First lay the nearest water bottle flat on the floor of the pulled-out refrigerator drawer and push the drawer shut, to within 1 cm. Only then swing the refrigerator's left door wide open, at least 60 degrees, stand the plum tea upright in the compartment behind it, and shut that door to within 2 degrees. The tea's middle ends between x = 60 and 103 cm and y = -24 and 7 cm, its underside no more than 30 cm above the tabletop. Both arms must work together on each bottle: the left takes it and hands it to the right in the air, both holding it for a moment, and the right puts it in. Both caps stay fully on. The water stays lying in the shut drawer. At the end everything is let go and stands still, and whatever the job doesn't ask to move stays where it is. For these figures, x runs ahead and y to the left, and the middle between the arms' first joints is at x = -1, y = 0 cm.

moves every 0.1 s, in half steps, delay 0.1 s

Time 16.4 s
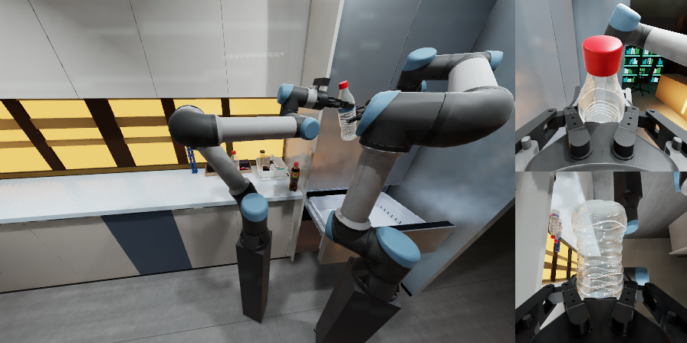C528 R598530432409542497504502400057 L598514432599515508508500400056

L503502501500500500528
L501502502500500500528
L501504502501500502521
L500504500501500502509
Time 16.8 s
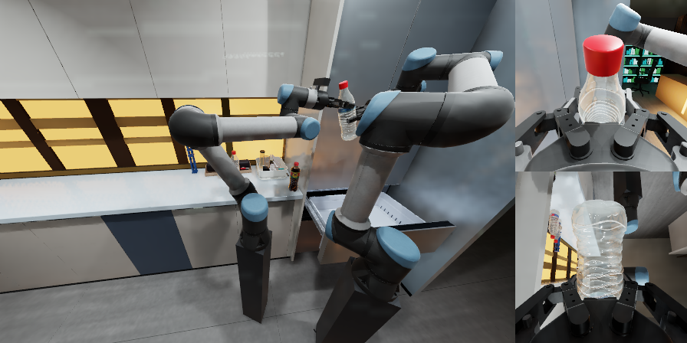C528 R598529432409542497504501400057 L598514432599515508508500400084

hold
hold
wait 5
L459474496
L419446494
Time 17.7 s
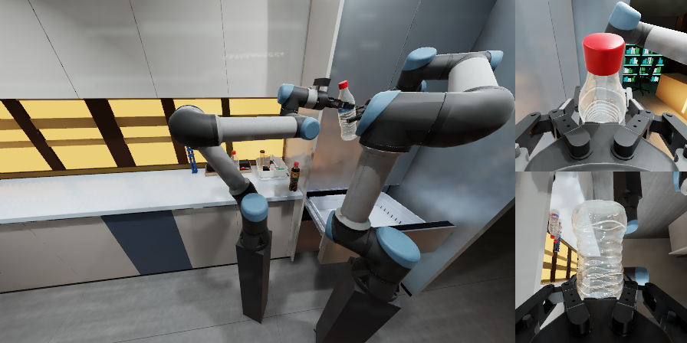C528 R598529432409542497504501400057 L598514432598516508508500400085

L386422492
L388422491
L429448494
L469476497
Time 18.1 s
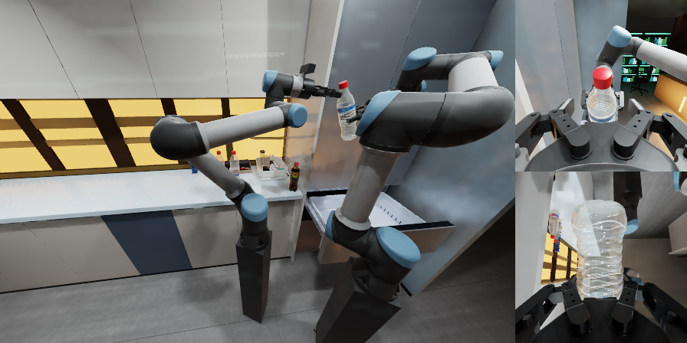C528 R597529432409542497504502400057 L580502430598516508508500400085

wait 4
R502504503
R510514508501500497490
R522528514501500494490
R534544523501498494490
